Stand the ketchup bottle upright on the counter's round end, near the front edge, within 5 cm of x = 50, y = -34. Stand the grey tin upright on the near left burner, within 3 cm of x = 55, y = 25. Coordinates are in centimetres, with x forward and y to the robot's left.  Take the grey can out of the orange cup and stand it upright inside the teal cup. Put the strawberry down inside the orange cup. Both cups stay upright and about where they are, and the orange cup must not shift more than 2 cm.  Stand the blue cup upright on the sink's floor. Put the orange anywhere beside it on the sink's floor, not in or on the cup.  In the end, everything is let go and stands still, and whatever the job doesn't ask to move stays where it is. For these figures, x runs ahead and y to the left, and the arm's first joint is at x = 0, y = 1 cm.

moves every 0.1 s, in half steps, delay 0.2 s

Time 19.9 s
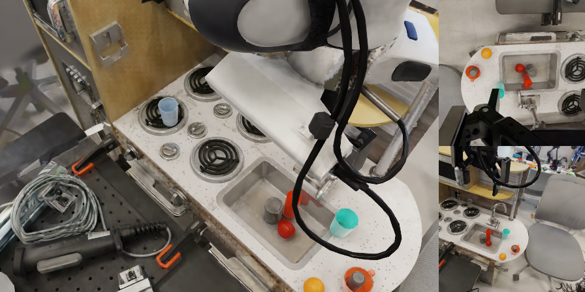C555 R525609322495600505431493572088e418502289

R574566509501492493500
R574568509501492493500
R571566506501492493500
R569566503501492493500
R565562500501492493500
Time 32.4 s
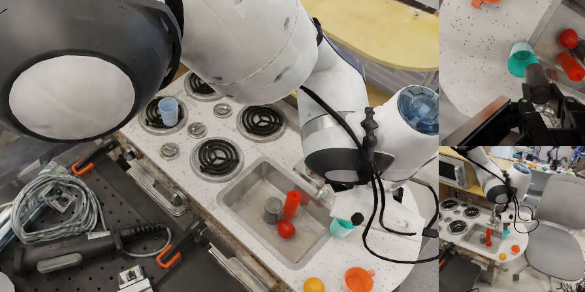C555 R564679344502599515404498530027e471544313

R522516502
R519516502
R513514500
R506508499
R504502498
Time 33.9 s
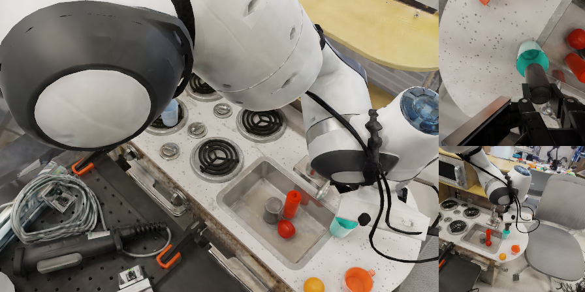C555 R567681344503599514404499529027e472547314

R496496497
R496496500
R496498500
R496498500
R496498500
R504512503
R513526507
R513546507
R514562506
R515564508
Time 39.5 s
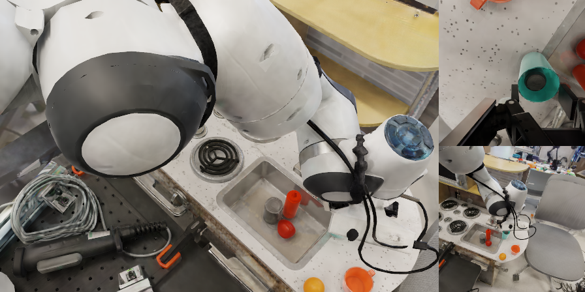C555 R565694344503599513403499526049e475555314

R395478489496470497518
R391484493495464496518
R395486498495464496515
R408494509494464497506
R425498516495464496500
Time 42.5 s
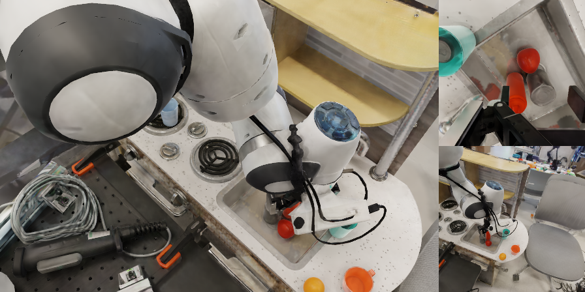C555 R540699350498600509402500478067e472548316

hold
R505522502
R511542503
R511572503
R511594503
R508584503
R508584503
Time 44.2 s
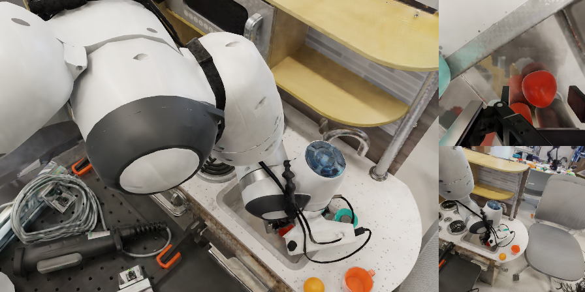C555 R540724350497600508402499479067e478569317

R499516498
R493510495
R494506497
R494502497
R494502497
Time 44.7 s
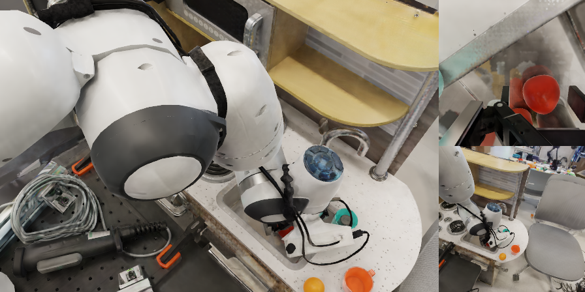C555 R540727350497600509402499479067e478571317

R494502497
R494502497
R495502496
R495500496
R495500496
R496500497
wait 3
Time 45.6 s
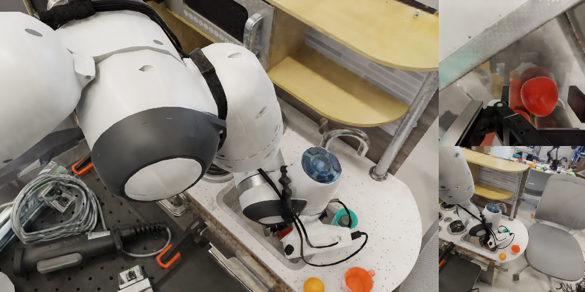C555 R540727350498600508402499479067e478571317

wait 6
R500496500500500500460
R500496500500500500460
R500496500500500500460
R500496500500500500460
R500498500498500501460
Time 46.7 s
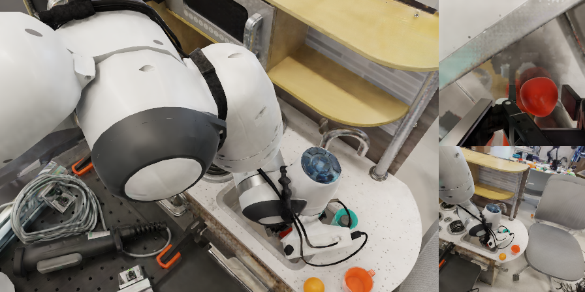C555 R540727350498600508402500479045e478571317

R497498499498502501460
R497498499498502501460
R497498499498502501460
hold
hold
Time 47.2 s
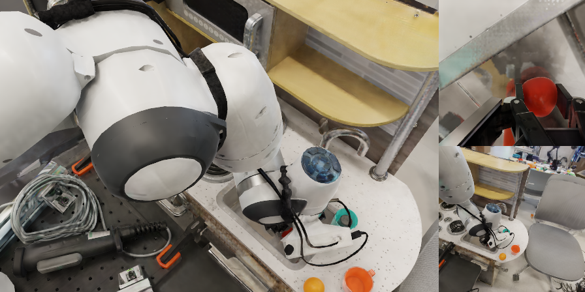C555 R540727350498600509402500478040e478570317

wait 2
R495472496
R492446493
R493410481497508499490
R491382469496514500490
R494372445494518501490
R493372425495520503490
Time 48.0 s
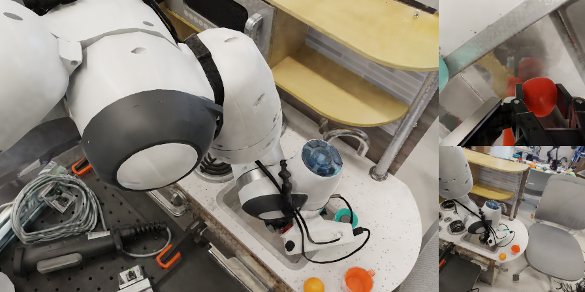C555 R540718348499600508402500481040e477563316

R507388409495522503490
R519406398496522505490
R537432406497520504490
R551454420497518504490
R557470437499516503490
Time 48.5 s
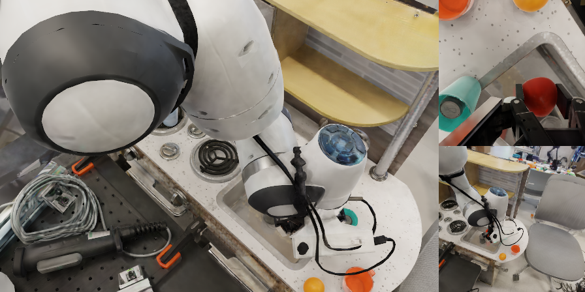C555 R544698333500600503400500493040e472547312

R570482448499514503490
R581490456498514501490
R588496461498514501490
R584506463500512500490
R578518469500510500490
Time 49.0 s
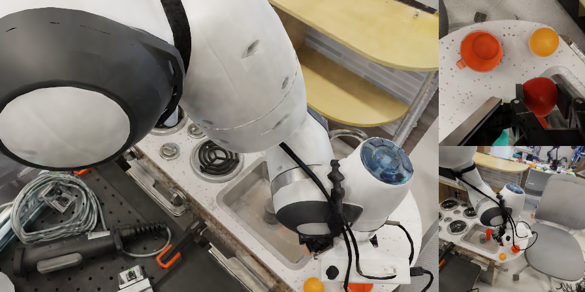C555 R554691320499600501400499503040e473544307

R568524471500508500490
R560526476498506501490
R550526483
R541528488500504500490
R536532491
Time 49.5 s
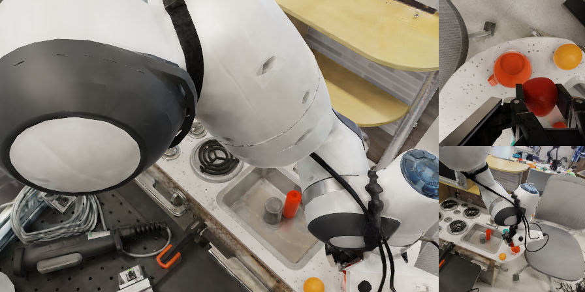C555 R563690314499600500400499509040e475548305

R533534490500504500490
R532536488
R532534488498504501490
R531534491
R528528492
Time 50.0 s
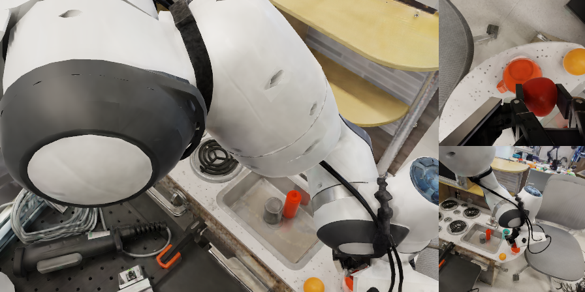C555 R565692313500600500401500511040e476551305

R525526496
R521522498
R520520499
R519518497
R517518498
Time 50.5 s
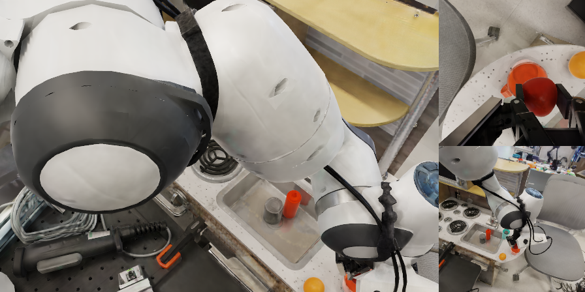C555 R566693312499600499401500512040e477553305

R517518498
R515512499
R512506501
R506500503
R503496505
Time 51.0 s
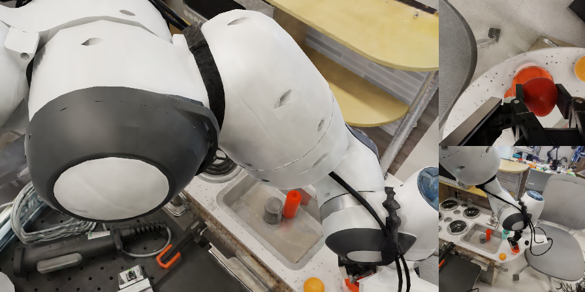C555 R568696311499600499401499512040e478556305

R498494505
R497496504
R494496501
R496498500
R495496498
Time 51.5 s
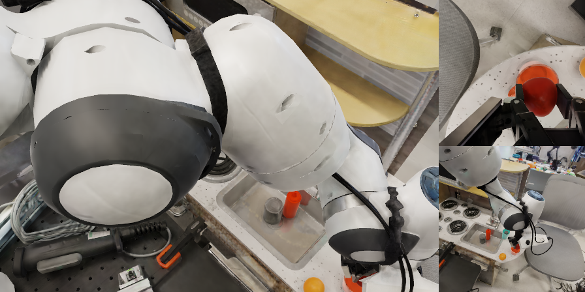C555 R569696312499600499401499512040e479557305

R495496498
R496496500
R496496500
R498510501
R501520502
R504528500
R504526500
R509530500
R512530501
R514530502
R516528501
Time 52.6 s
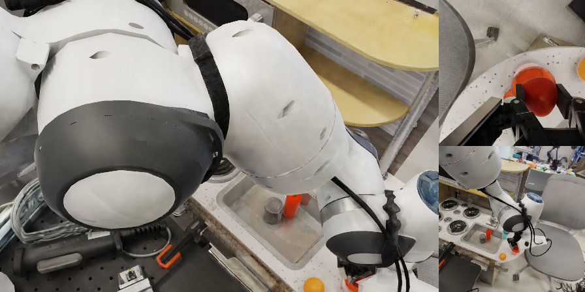C555 R568699312498600499401498512040e479558304

R512522501
R506518499
R509514500
R509512500
R509512500502500495490
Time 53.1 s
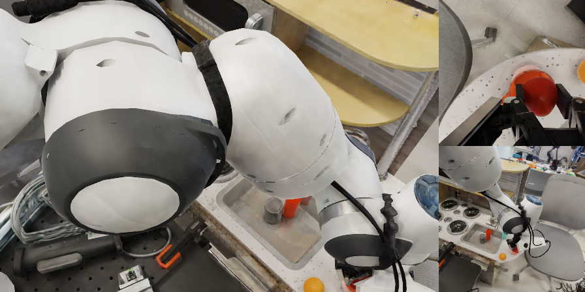C555 R567701312497600499401497512040e480559304

R509512500501500493490
R511512499501500493490
R508512498
R506510499
R504508500
R503504501
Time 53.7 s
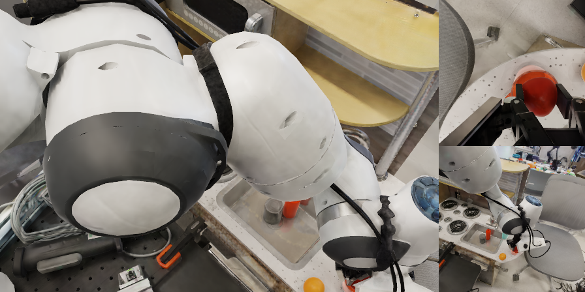C555 R568702312499600500401499512040e480560304

hold
hold
hold
hold
R500498500501500502522
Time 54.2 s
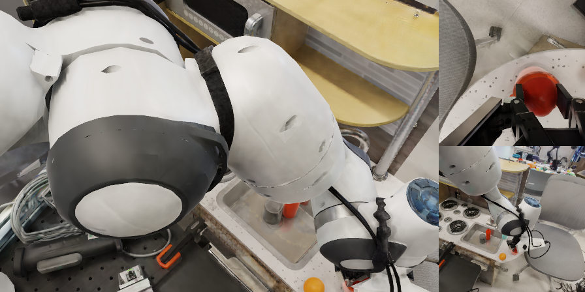C555 R568703312500600500401500512040e480560304

R500498500501500502522
R500498500501500502522
R500498500501500502514
R500498500501500502505
hold
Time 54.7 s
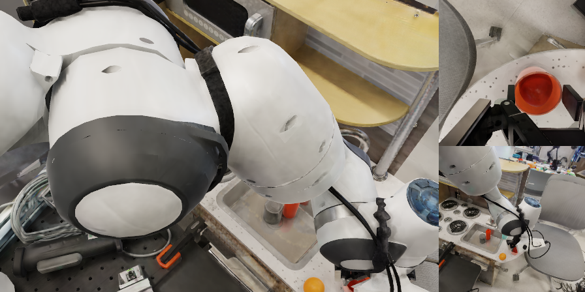C555 R568703312500600500401500512062e480560304

hold
hold
hold
hold
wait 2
R491478500
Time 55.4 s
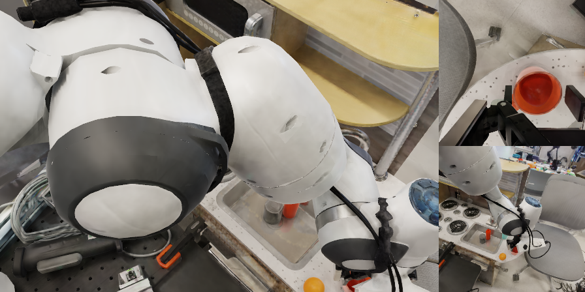C555 R568702312500600500401500512062e480560304

R484454499
R456446498500500500504
R428442496
R422452497
R418464498
